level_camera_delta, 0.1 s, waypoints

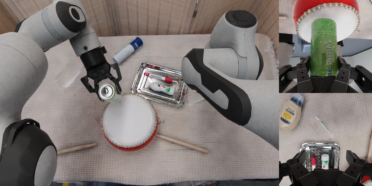R 221 681 328, 0 100 0, -29 0 -96, 85. L -117 631 259, 38 57 -73, 92 -15 37, 53. Camera 871, -2 92 38, 100 2 0

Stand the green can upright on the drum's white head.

R501499500500501499501 L535500465480488502460
